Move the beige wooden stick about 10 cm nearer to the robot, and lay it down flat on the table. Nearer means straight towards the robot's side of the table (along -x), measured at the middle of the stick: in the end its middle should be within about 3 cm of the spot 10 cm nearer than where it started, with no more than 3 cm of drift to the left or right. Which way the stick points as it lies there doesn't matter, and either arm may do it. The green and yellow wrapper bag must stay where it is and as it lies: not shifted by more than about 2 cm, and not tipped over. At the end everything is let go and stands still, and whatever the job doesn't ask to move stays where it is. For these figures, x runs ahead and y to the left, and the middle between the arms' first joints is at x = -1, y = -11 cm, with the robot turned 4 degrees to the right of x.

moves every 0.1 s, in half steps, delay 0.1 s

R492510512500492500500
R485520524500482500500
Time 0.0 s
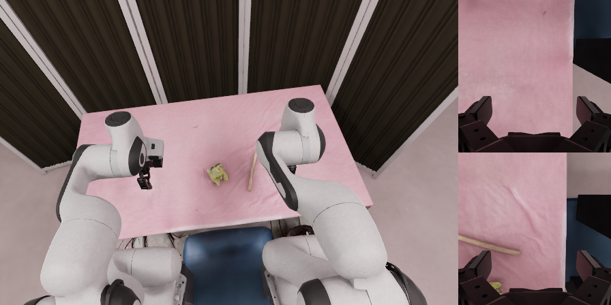C559 R543726372502600499509499400085e551643255 L419729364500600497507497400085e426642248

R473538544500468500500
R463556559497456501500
R470554550496464500500
R469560556494462499500
R470562563496458500500
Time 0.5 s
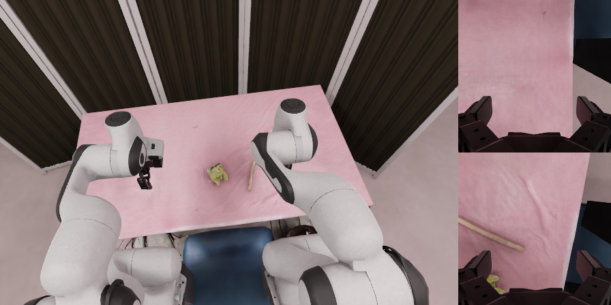C559 R538732378501600501526501404085e552640261 L419729364500600497507497400085e426642248

R477548553496464500500
R475554557496460500500
R472560562496456500500
R480550552496464498500
R478558556496462498500
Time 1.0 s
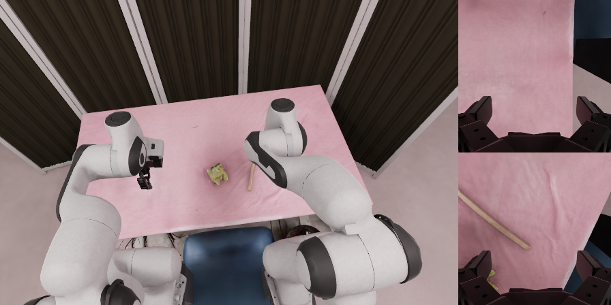C559 R532740386500600501548501412085e552636275 L419729364500600497507497400085e426642248

R475566561496456498500
R482554552498464499500
R479564554496462498500
R477570558496456498500
R481558549498464499500
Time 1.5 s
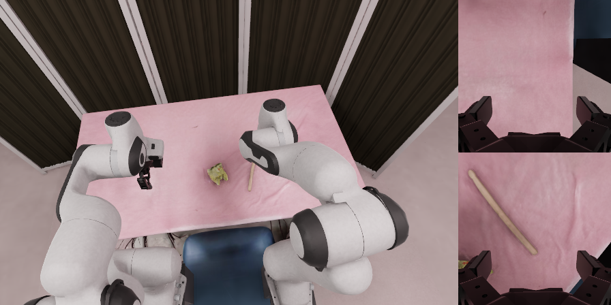C559 R528749394500600501567501425085e550634288 L419729364500600497507497400085e426642248

R480568552496462498500
R479574554498458499500
R483562545498464499500
R480572548498462499500
R480576548498458499500
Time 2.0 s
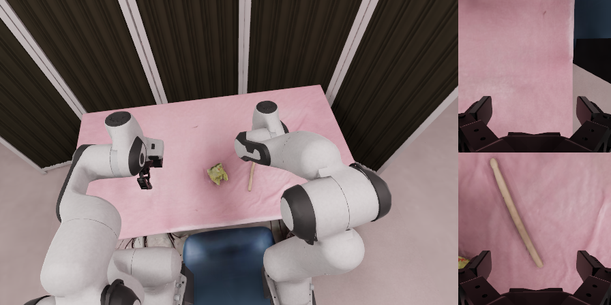C559 R524759401500600501582500443085e546635302 L419729364500600497507497400085e426642248

R482566543498464499500
R482566538497466501500
R484562535497470501500
R485558533497472501500
R486552531497476501500
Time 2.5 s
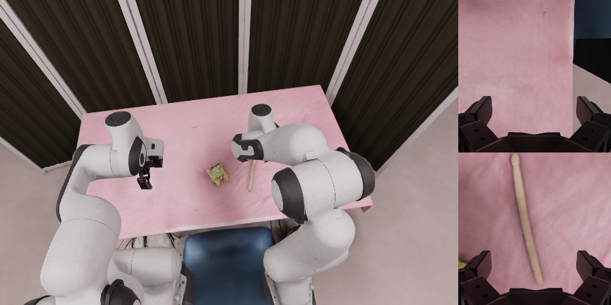C559 R521769406501600501592499461085e543637313 L419729364500600497507497400085e426642248

R486544527499480502500
R488538523499484502500
R488534519499486502500
R487532516499486502500
R487532516499488502500
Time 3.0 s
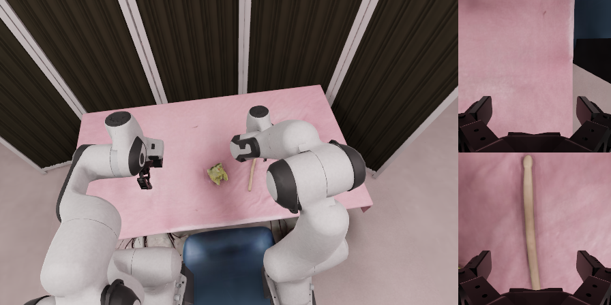C559 R520775409501600500596499472085e541640319 L419729364500600497507497400085e426642248

R487532516499488502500
R488530514498488504500
R489526512498492504500
R490520511498494504500
R491516509
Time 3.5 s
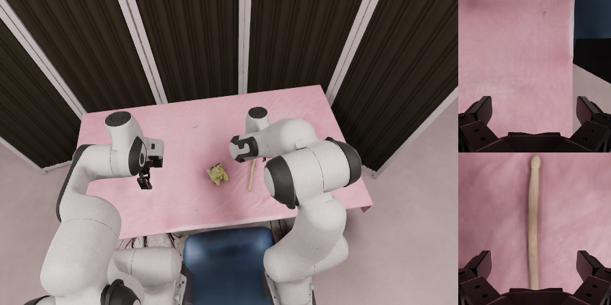C559 R519778410501600500597499477085e540641322 L419729364500600497507497400085e426642248

R492514507
R492512507
R494512508
R494512508
R494512508
R493514505
R493514505
R495512506
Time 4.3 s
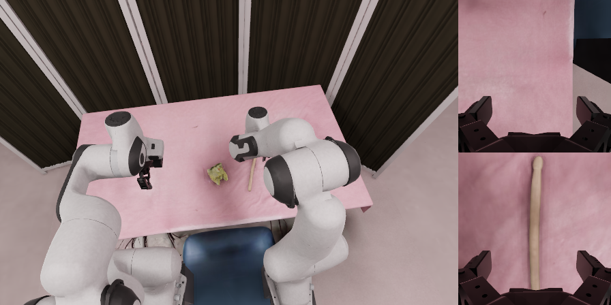C559 R519778410501600500598499478085e540641323 L419729364500600497507497400085e426642248

R495510506
R497510505
R497508505
R495508504
R495508504
R495508504
R497508505
R497508505
R498508504
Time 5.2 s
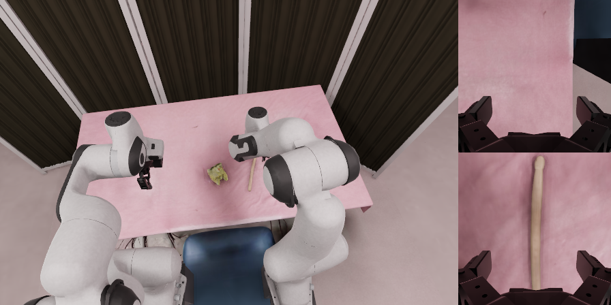C559 R519778411500600500598500478085e540641323 L419729364500600497507497400085e426642248

R498508504
R498506504
R498506504
R498506504
R498506504
R500524496500500500470
R505540487500500500470
R506566485500502500474
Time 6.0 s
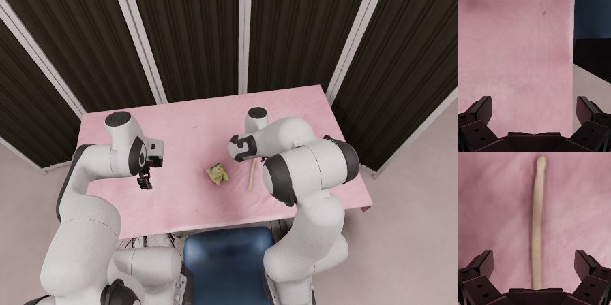C559 R518780411500600500598500479077e539642325 L419729364500600497507497400085e426642248

R506584483500502500483
R506584485500502500492
R505578491
R503558495
R504542497
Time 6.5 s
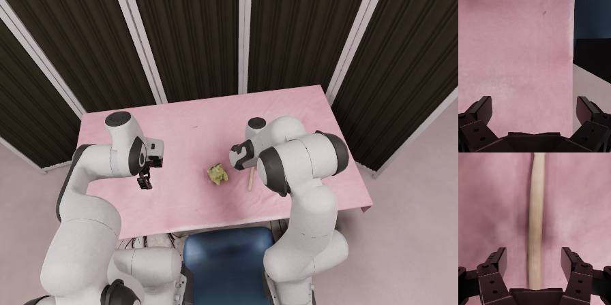C559 R519793409500600500598500478055e537646332 L419729364500600497507497400085e426642248

R502526501
R501516503
R501506503500502500460
R501502503500502500460
R501500503500502500460
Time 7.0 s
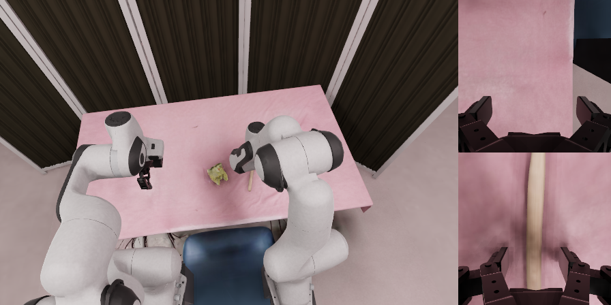C559 R519798408501600500598499478046e536649336 L419729364500600497507497400085e426642248

R501500503500502500460
R501500503500502500467
R502500501500502500475
R503502499500502500482
R501502498500500500482
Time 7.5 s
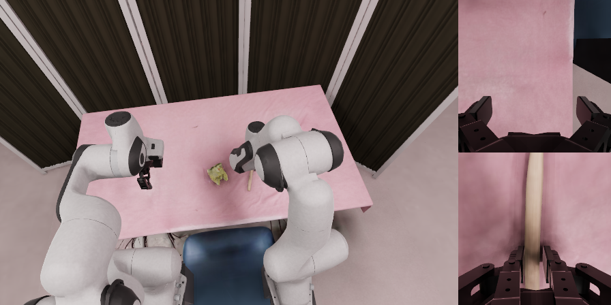C559 R519798409500600500598500478018e536648336 L419729364500600497507497400085e426642248

R501502498500500500482
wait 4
R499490497
R499478497
R499460493
R501442489
R503428477
R505420464
R506434463
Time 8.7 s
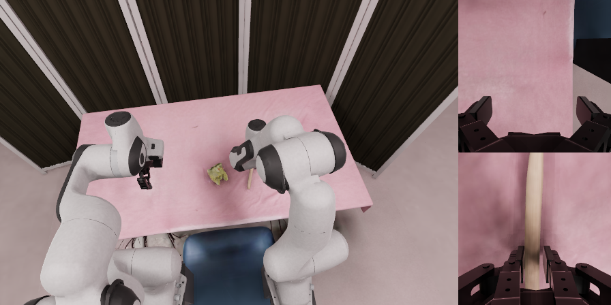C559 R519794410500600501598500478018e537647333 L419729364500600497507497400085e426642248

R508452463
R507468470
R507478474
R506482476
R506482480
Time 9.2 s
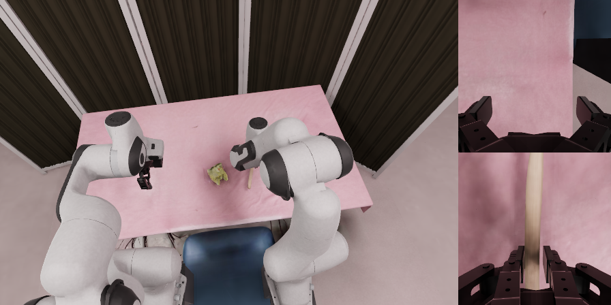C559 R519789408500600501598501478018e538644328 L419729364500600497507497400085e426642248

R506482480
R505482482
R505482482
R505482482
R505482482
R505482482
R504482484
R505484487
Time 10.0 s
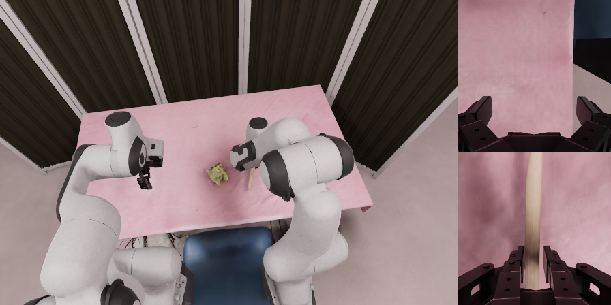C559 R519789407500600500598500478018e539644328 L419729364500600497507497400085e426642248

R502490492
R502496496
hold
hold
R500504500
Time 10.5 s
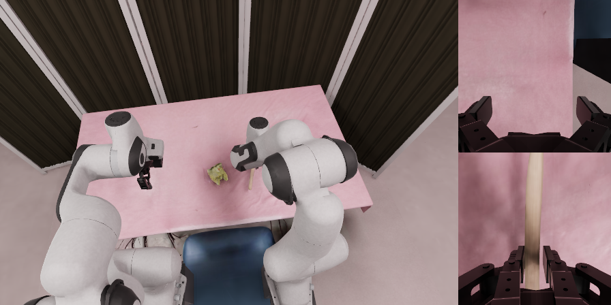C559 R520786405500600500598500478018e539642325 L419729364500600497507497400085e426642248

R499504502
R499504502
R499504502
R499504502
R499504502
R499504502
R502500479
R505496455
R510498429
R512498412
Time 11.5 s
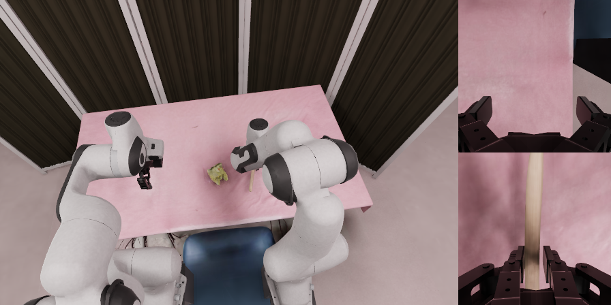C559 R520787403501600499598499478018e540642325 L419729364500600497507497400085e426642248

R510496424
R507510434
R505520446505500503490
R502528456505500503490
R501528467
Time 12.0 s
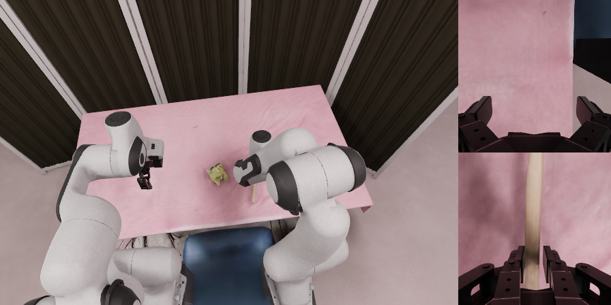C559 R522789388501600498598498478018e541639318 L419729364500600497507497400085e426642248

R499530479
R497528492
R496530498
R496532503
R495534504
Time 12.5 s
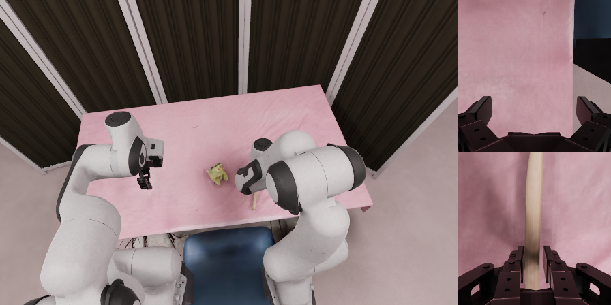C559 R523793383501600498598499478018e541639318 L419729364500600497507497400085e426642248

R495528506
R494528508
R494528508
R494526511
R494522511
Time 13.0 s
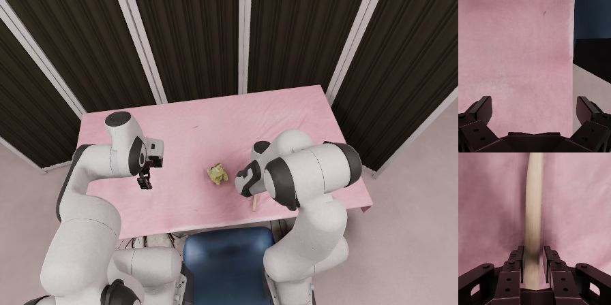C559 R523796383501600498598499479018e540640321 L419729364500600497507497400085e426642248

R494518511
R494514511
R495512513
R494512511
R495510509
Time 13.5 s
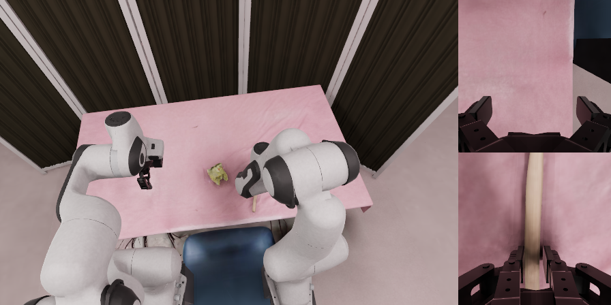C559 R523797383501600499598499479018e540641323 L419729364500600497507497400085e426642248

R495510509
R495508509
R495508509
R495508509
R495508509
R495508509
R495508509
R496506507
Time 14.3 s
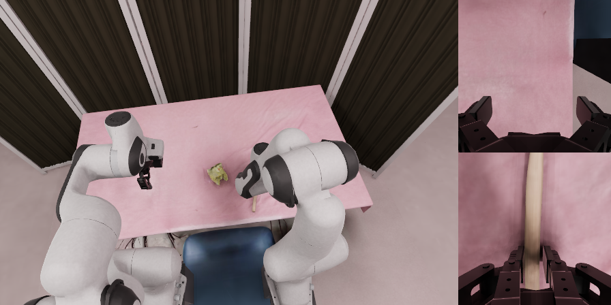C559 R523798383500600500598500478018e539641323 L419729364500600497507497400085e426642248

R497504505
R498504504
R498504504
R498502504500502500537
R498502504500500500537
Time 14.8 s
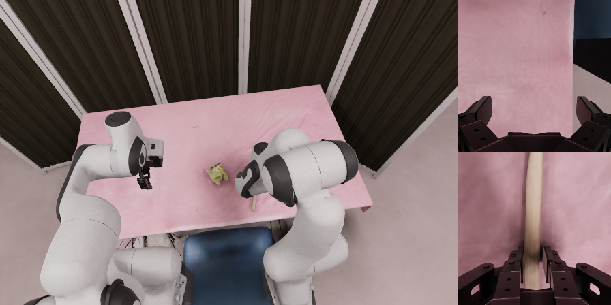C559 R523798384500600500597500478019e539642324 L419729364500600497507497400085e426642248

R497500501500500500536
R497498501500500500527
R498478499500500500540
R498458499500500500540
R498412499500500500532
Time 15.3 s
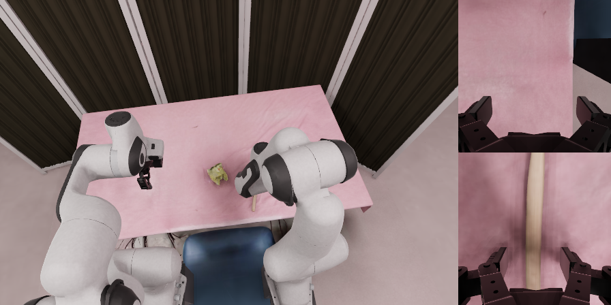C559 R523798384500600500597500478057e540641323 L419729364500600497507497400085e426642248

R500370496500500500524
R500334491500500500515
R503360486500500500507
R504354479
R507378474
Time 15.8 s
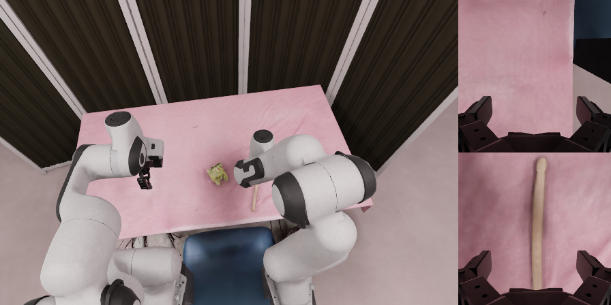C559 R522780387500600500597500478085e544636308 L419729364500600497507497400085e426642248

R507390474
R506422476
R505450478
R505474478
R505488478
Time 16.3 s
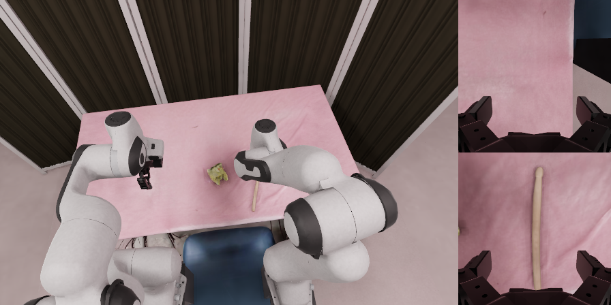C559 R522765387500600501597501478085e548634294 L419729364500600497507497400085e426642248

R505492482
R503494486
R504496488
R504496488
R503496490
R503494490
R503494490
R503494490
R503494490
R505496491
R505496491
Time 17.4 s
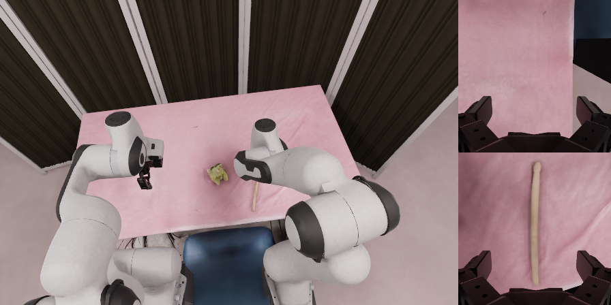C559 R522764385500600499597500478085e548634292 L419729364500600497507497400085e426642248

R504496493
R503498495
hold
hold
hold
